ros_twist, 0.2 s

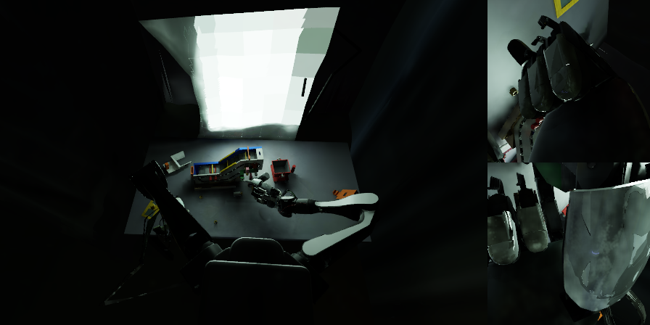R 365 10 150, 73 69 5, -19 13 97, 51, tips 29 109 75, 31 33 81, 27 73 8, 43 70 -3, 56 69 -17. L 199 364 56, 10 -15 -98, 81 59 -1, 38, tips 26 -101 81, 27 -37 83, 22 -72 16, 38 -71 6, 54 -70 -5. Camera -198 31 1221, 54 4 -84, 9 -100 2

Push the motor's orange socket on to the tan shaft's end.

right_twist: {linear: {x: 0.001, y: -0.001, z: 0.001}, angular: {x: 0.00, y: 0.01, z: 0.00}}
right_gripper: {position: 0.002}
right_thumb: {thumb_x: 0.000, thumb_y: 0.000, thumb_z: 0.000}
right_index: {index_x: 0.000, index_y: 0.000, index_z: 0.000}
right_middle: {middle_x: 0.000, middle_y: 0.000, middle_z: 0.000}
right_ring: {ring_x: 0.000, ring_y: 0.000, ring_z: 0.000}
right_little: {little_x: 0.000, little_y: 0.000, little_z: 0.000}
left_twist: {linear: {x: 0.000, y: 0.000, z: 0.000}, angular: {x: 0.00, y: 0.00, z: 0.00}}
left_gripper: {position: 0.037}
left_thumb: {thumb_x: 0.000, thumb_y: 0.000, thumb_z: 0.000}
left_index: {index_x: 0.000, index_y: 0.000, index_z: 0.000}
left_middle: {middle_x: 0.000, middle_y: 0.000, middle_z: 0.000}
left_ring: {ring_x: 0.000, ring_y: 0.000, ring_z: 0.000}
left_little: {little_x: 0.000, little_y: 0.000, little_z: 0.000}
